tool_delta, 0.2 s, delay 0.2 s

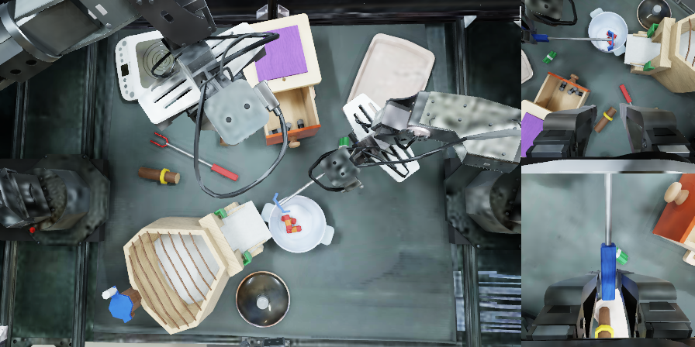R 176 585 103, -8 100 -2, -57 -3 82, 14. L -61 420 119, 19 94 -30, -79 -3 -61, 26. Camera 702, -3 100 9, 100 3 0

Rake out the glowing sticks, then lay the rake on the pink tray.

R448524523505497488486 L500500500500500500501
